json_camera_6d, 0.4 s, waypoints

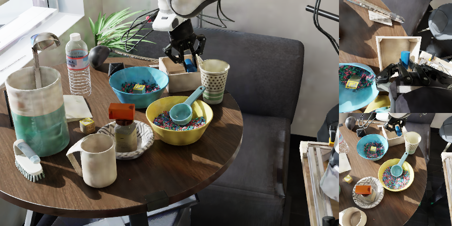R 65 -147 1499, 24 79 57, 94 -33 6, 29. Camera 730, 0 -85 -53
{"arm": {"position": [0.065, -0.147, 1.499], "rotation": [-0.235, -0.521, 0.821, 0.941, -0.333, 0.058], "gripper": 0.029}}

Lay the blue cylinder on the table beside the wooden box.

{"arm": {"position": [0.010, -0.210, 1.470], "rotation": [-0.226, -0.516, 0.826, 0.963, -0.244, 0.111], "gripper": 0.000}}
